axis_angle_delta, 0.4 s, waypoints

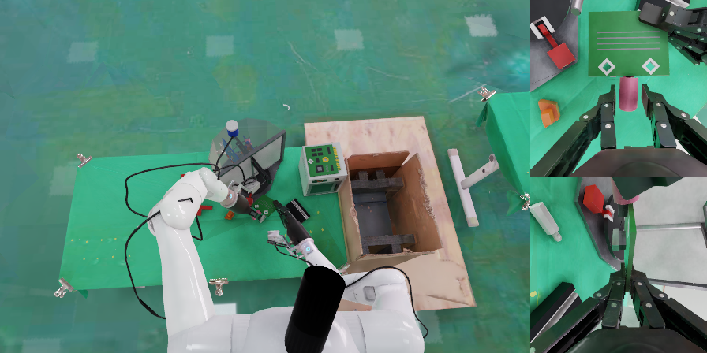R 490 11 102, 82 43 -38, 40 5 92, 4. L 439 95 118, 0 -38 -93, -60 -74 30, 32. Camera 53 59 1468, 38 0 -93, -2 -100 -1

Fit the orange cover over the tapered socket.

right rotation: -0.05 0.03 -1.00 0.1; gripper: 0.0
left position: -1.3 2.4 2.9; rotation: -0.59 0.52 0.62 0.1; gripper: 3.3
